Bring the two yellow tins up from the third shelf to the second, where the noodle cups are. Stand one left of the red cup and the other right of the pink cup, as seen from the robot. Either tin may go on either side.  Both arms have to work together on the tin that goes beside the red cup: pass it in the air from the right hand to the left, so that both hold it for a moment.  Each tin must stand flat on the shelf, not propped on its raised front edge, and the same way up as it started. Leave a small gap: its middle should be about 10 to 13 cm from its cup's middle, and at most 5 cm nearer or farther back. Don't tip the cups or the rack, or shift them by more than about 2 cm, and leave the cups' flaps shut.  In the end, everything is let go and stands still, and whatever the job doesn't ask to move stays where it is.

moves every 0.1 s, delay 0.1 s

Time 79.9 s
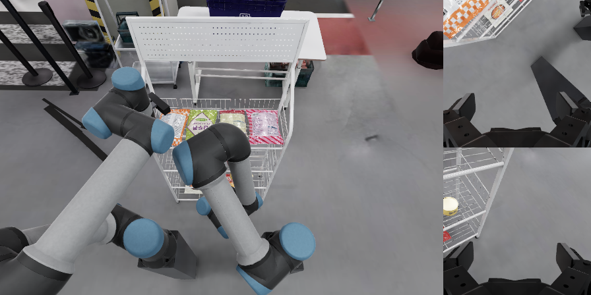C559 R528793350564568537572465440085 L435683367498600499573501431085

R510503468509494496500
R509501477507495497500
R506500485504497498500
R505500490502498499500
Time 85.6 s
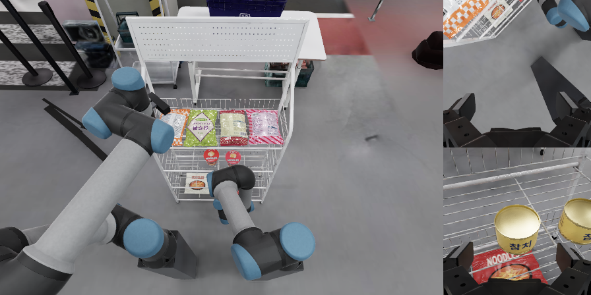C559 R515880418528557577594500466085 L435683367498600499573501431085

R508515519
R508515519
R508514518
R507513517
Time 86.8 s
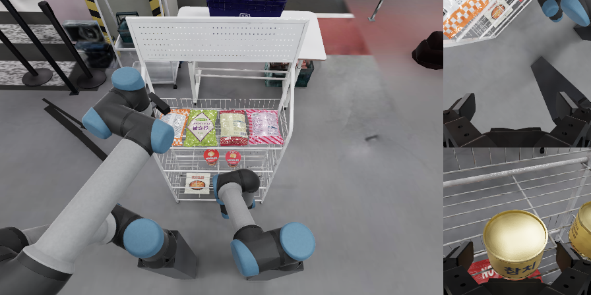C559 R520888428528557577594500465085 L435683367498600499573501431085

hold
R500500502500500500460
R500500501500500500460
R500500501500500500460
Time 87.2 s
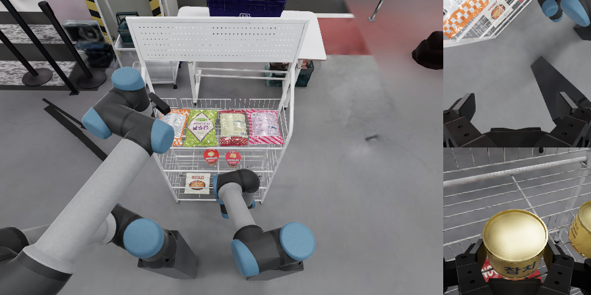C559 R520888428529557577594500465058 L435683367498600499573501431085

R500500500500500500460
R500500500500500500460
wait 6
R500494499
R500489497
R500483496
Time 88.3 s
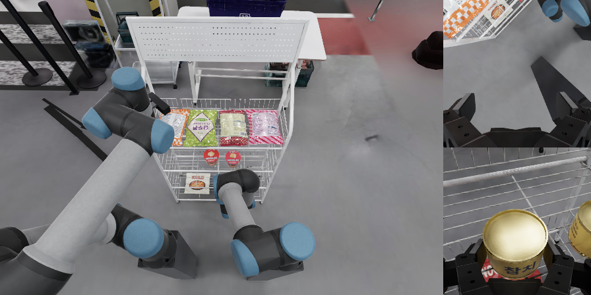C559 R520888428529557577594500465058 L435683367498600499573501431085

R499478496
R498475496
R498475497
R498480499
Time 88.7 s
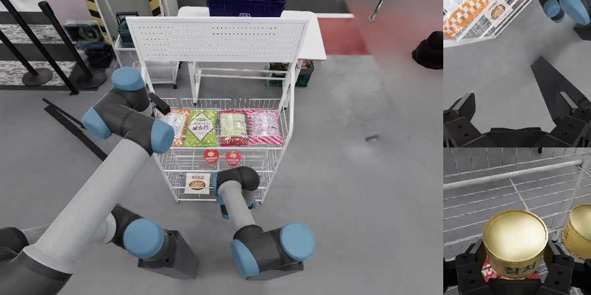C559 R520884426529558576594500465058 L435683367498600499573501431085

R498485500
R498490502
R498492503
R498494503
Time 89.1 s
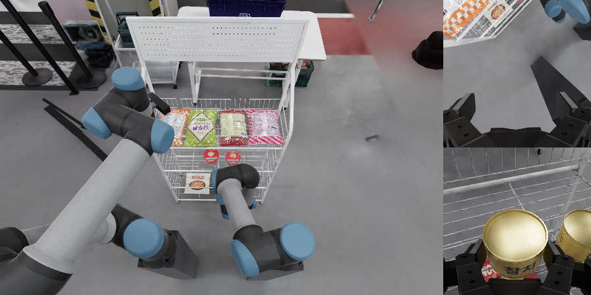C559 R520881425529558576594500465058 L435683367498600499573501431085

R497495504
R497495504
R497495504
R498496504
R498496504
R498496504
R498496504
R498496504
R498496503
R498497503
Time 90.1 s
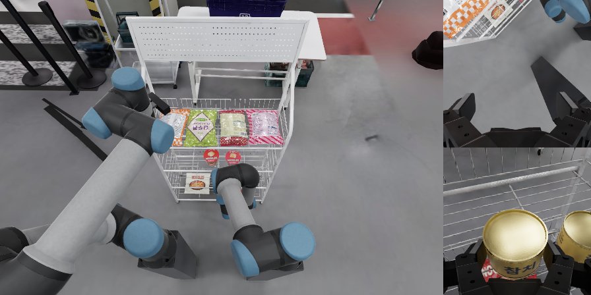C559 R520881425529558576594500465058 L435683367498600499573501431085

R498498502
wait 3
L501502502
L504508506
L510518514500501499500
L516530522500502499500
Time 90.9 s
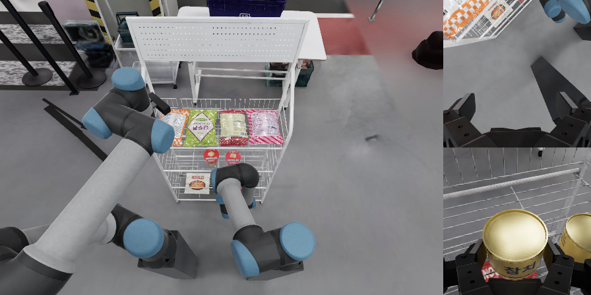C559 R520880426529557577594500465058 L435684367498600499573501431085

L523544530500503499500
L528557536500504498500
L533570539500505498500
L536582539499506498500
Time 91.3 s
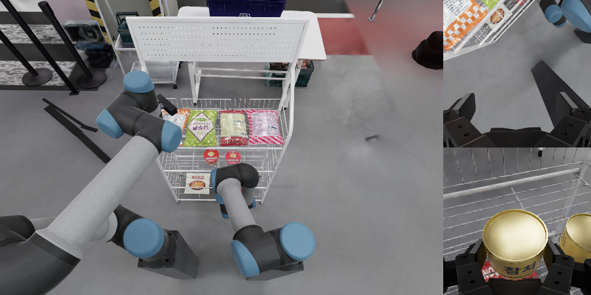C559 R520880426529557577594500465058 L440693374498600499571501430085

L537593536499506498500
L537601531499506497500
L535608524499507497500
L532611516499507497500
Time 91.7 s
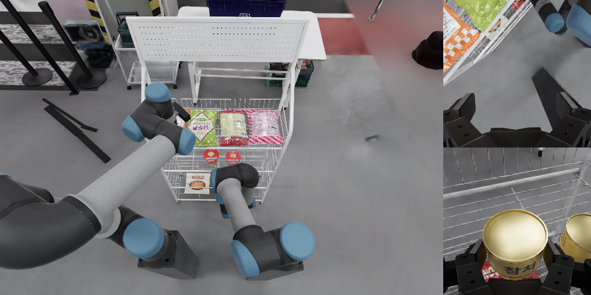C559 R520880426529557577594500465058 L448714383500600499568499427085

L529612507500507497500
L524611498500507497500
L519607489500507497500
L514600481499507497500
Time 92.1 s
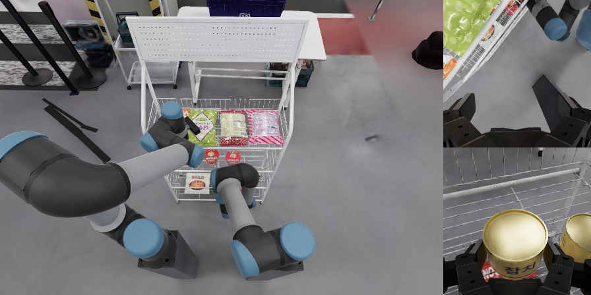C559 R520880426529557577594500465058 L456741386503600498564497423085

L509592474499507497500
L505583469499507497500
L501573467499507497500
L499562466499506498500
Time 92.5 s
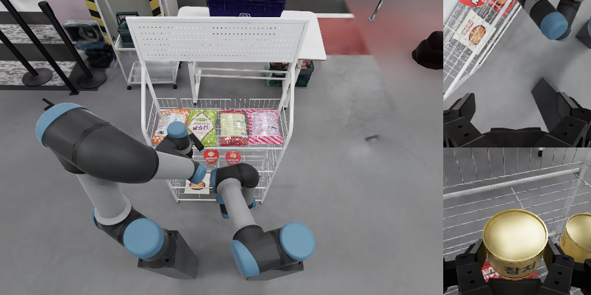C559 R520880426529557577594500465058 L458764381505600497559495420085

L497552468500506498500
L496541471500505498500
L496532476500504498500
L497522482
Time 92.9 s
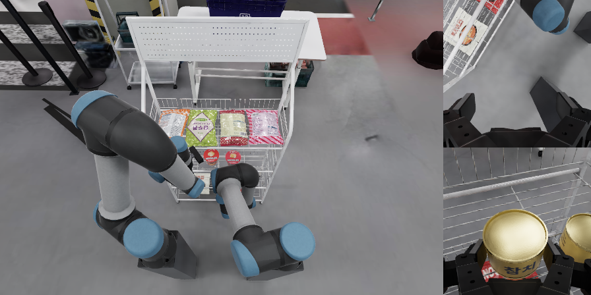C559 R520880426529557577594500465058 L458777373506600497555494417085

L498514488
L500508493
L500504496
L501502498
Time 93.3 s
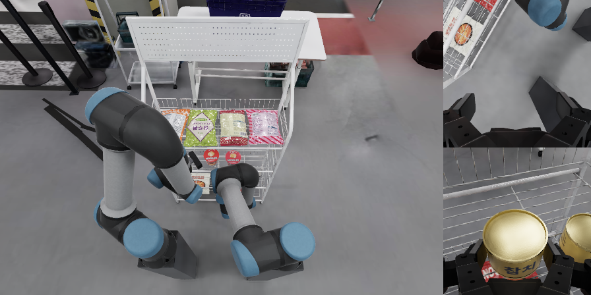C559 R520880426529557577594500465058 L457781370507600497554493416085

hold
hold
hold
R495498497500496499490 L502506500500502498500
R490495495499493499490 L503512500501504496500
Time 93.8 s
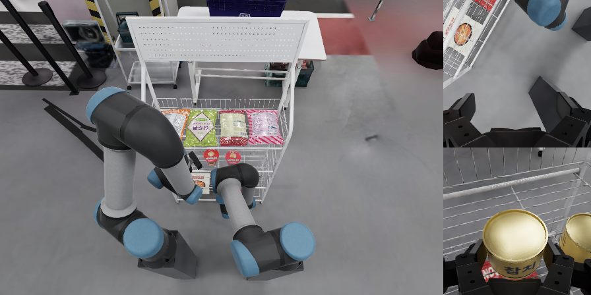C559 R519880426529557577594500465058 L457781370507600497554493416085

R485493492499490499490 L503517501502506494500
R483492491499488499490 L503520501502507493500
R480492490499487499490 L503522502502508492500
R479491489499486500490 L503523502502509492500
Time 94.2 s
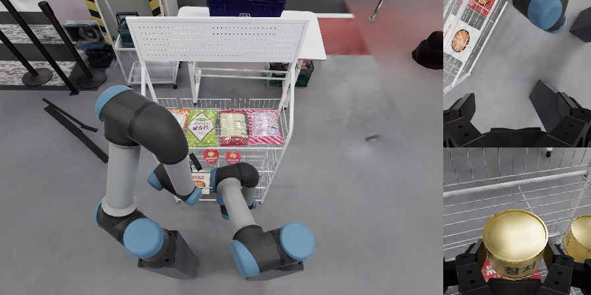C559 R517879424524558578596499471058 L458785370512599497550492414085

R478491489499486500490 L503523502502509492500
R478491489499486500490 L504523503503509492500
R478491489499486499490 L504523504503509491500
R478491488499485499490 L504523504503508491500
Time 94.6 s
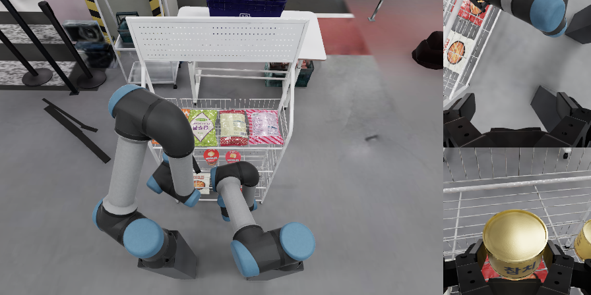C559 R512877422515559580598499482058 L459791370518598498542490410085

R478490488499485499490 L504524504503508491500
R478490488499485499490 L504524504503508491500
R478490488499485499490 L504524504503509491500
R479490487499485499490 L504524505503509491500
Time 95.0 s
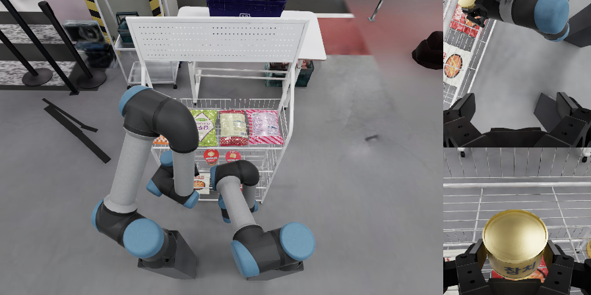C559 R507875419506559580600498495058 L460796370525597498535489407085

R479490487499485499490 L504524505503509491500
R480490487499485499490 L504524505503509491500
R485492490499489500490 L503518504502507494500
R486492490499488500490 L503518504502506494500
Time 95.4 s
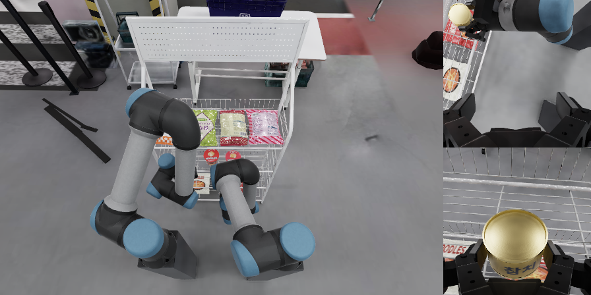C559 R502872416496560580600497507058 L461802371532595498527489404085

R486492489499488500490 L503518504502507494500
R484492488499487499490 L504520504502507493500
R483491487499486499490 L504522504503508492500
R487493490499489499490 L503517504502506493500
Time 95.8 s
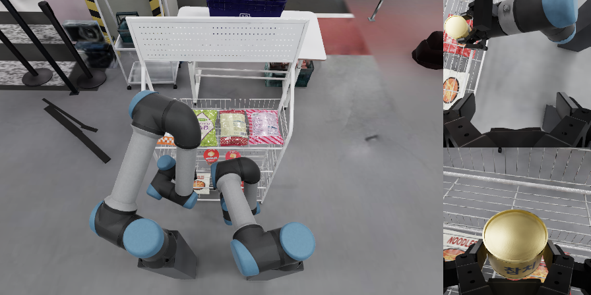C559 R498871413488561578598497518058 L462806371536593497521489403085

R487492489499488499490 L503518504502506493500
R487492488499487499490 L503518504502507493500
R486491486499486499490 L503520504502507492500
R485490485499485499490 L503522505503508492500
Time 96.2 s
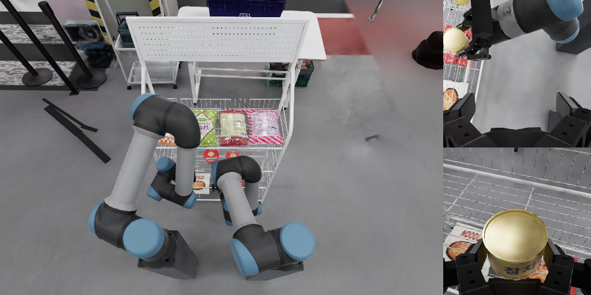C559 R494869410480562576596496528058 L462811372542591496514489402085

R488492488499488500490 L502517504502506494500
R488492488499488500490 L502518504502506494500
R488492487499487500490 L503518504502507493500
R487491486499486499490 L503520504503507492500
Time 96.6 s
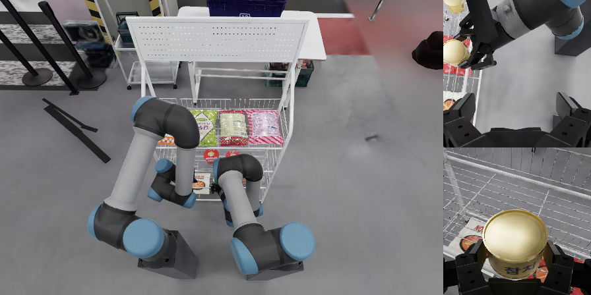C559 R491867407472562573592496538058 L463815372547588495508490401085

R487490484499485499490 L504522505503508492500
R487490483499484499490 L503523505503508491500
R487489482499483499490 L503524505503509491500
R487489481499483499490 L503524505503509491500
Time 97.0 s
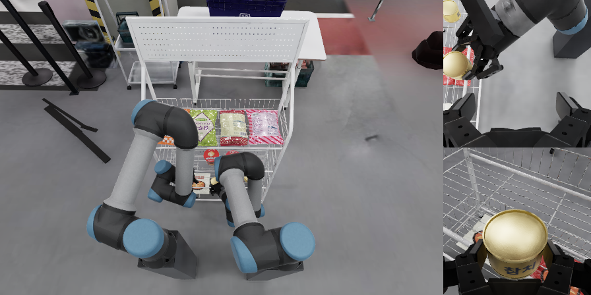C559 R488865403464563568587496550058 L464820373552585493501492400085

R487489481499483499490 L503524505503509492500
R487489480498483499490 L503524505502509492500
R488490480498483499490 L503524504502509492500
R488490480498483499490 L504524504502508491500
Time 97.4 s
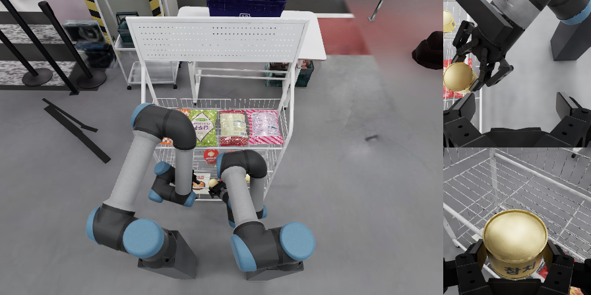C559 R484862399455564562579496562058 L465826374557581491492494400085

R489490479498483499490 L504524504502508491500
R490490479498483500490 L503524505503508491500
R490490479498483500490 L503523505503508492500
R491489479498482500490 L503523505503508492500
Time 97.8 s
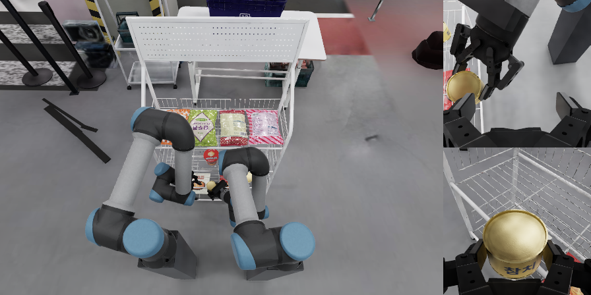C559 R482860394447566554569496572058 L466831375562577488485497401085

R491489478498482499490 L503523505502508492500
R492490478498482499490 L502517503502506494500
R492490478499483499490 L501512503501504496500
R494492483499487499490 L500507502500502498500
